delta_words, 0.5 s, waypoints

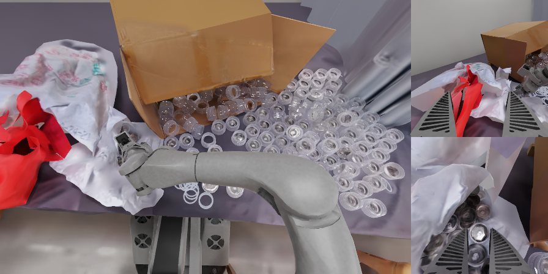R -288 661 282, -39 77 51, 79 0 61, 47. L -486 341 14, 0 37 93, 95 28 -11, 118. Camera 690, -1 89 45, 100 1 0

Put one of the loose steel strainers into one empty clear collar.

R down 4 away 7 tipleft 1 open 1
